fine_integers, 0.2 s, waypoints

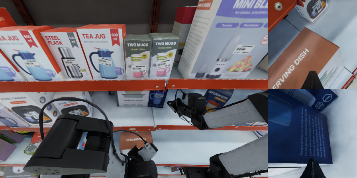R 355 -207 406, 81 40 -43, -11 -62 -78, 0. L 131 -36 285, 74 -37 -57, -62 -70 -35, 0. Camera -76 12 883, 77 1 -64, 1 -100 -1
35474,-20742,40645,-20879,6183,-10068,0,13065,-3574,28470,24968,-12192,14517,0

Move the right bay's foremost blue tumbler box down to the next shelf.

36074,-20737,41445,-20842,5673,-9454,0,17073,-4540,33470,24188,-10380,15294,0
